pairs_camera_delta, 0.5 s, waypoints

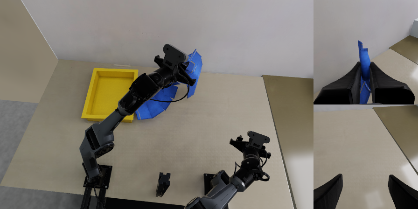R 424 167 867, 35 -28 89, 91 33 -26, 67. L 102 -150 682, 60 -47 64, 76 58 -29, 12. Camera 1032, 2 -50 -87

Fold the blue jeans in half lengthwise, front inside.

R: position x=+38 y=-6 z=-11 rotation rx=-1.6 ry=-1.4 rz=+2.6 grip=-8 | L: position x=+52 y=+23 z=-35 rotation rx=+3.8 ry=+7.7 rz=+2.3 grip=-12
